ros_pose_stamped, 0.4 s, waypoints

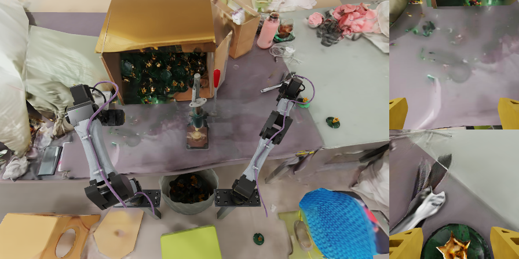R 628 -614 51, 76 -47 -45, -52 -85 0, 55. L 269 312 285, 52 0 -85, 1 -100 0, 75. Camera -192 -19 1002, 49 -2 -87, -1 -100 1
right_pose: {position: {x: 0.6282, y: -0.6144, z: 0.0508}, orientation: {x: 0.819, y: -0.232, z: 0.506, w: 0.141}}
right_gripper: {position: 0.0553}
left_pose: {position: {x: 0.2691, y: 0.3122, z: 0.2852}, orientation: {x: -0.963, y: -0.002, z: -0.270, w: 0.001}}
left_gripper: {position: 0.0753}

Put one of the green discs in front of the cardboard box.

right_pose: {position: {x: 0.6258, y: -0.6127, z: 0.0318}, orientation: {x: 0.827, y: -0.236, z: 0.491, w: 0.137}}
right_gripper: {position: 0.0552}
left_pose: {position: {x: 0.2691, y: 0.3122, z: 0.2855}, orientation: {x: -0.963, y: -0.002, z: -0.270, w: 0.002}}
